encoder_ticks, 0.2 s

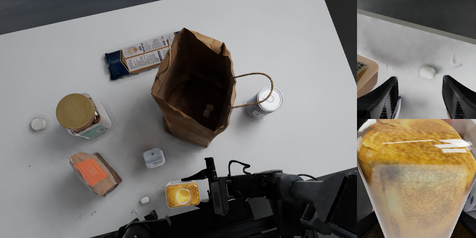R joints 63 105 -10 -36 -65 0, 119 -1 86, 12 91 -39, 99 -14 0, 53. L joints -81 63 -29 14 49 82, 76 126 92, 22 -19 -96, -18 96 -23, 46. Camera 204 15 791, 16 -6 -99, -25 -97 2
2762,3240,1933,1637,1304,2052,53,1123,2759,1718,2202,2601,2985,46

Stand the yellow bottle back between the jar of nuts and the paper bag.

2765,3238,1934,1640,1281,2051,40,1147,2729,1673,2152,2651,2905,48
